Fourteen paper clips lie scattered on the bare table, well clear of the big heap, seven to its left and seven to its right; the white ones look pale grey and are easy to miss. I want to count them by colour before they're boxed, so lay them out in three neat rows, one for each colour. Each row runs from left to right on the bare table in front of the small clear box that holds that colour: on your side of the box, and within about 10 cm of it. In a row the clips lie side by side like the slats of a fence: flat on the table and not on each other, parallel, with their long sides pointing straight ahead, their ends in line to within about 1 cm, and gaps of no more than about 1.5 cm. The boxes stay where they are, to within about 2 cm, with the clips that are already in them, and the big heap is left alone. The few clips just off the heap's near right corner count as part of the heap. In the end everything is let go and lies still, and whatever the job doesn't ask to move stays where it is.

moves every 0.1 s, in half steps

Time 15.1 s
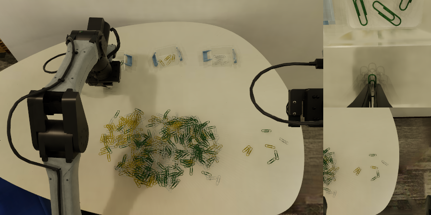C564 R570640315502590543600499497098 L450710372500599511600500499007

L504504500500502500514
L502506500500502500506
L502508500
L500510498500500500495
L500486498
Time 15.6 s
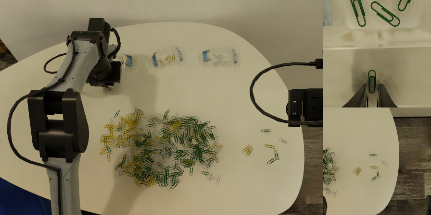C564 R570640315502590543600499497098 L450710372500599511600500498012

L500462498
L496444496498510502500
L493434491500520502500
L479442471496536504522
L467446454493546505522
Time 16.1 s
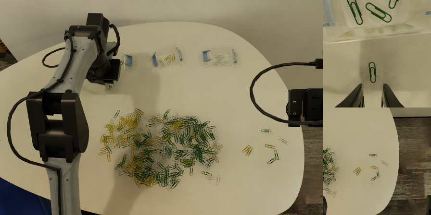C564 R570640315502590543600499497098 L450706371500600509599501487027

L452442440495554506513
L441436435499556506500
L437440435502558504500
L438450441504560504500
L442462443504562502500
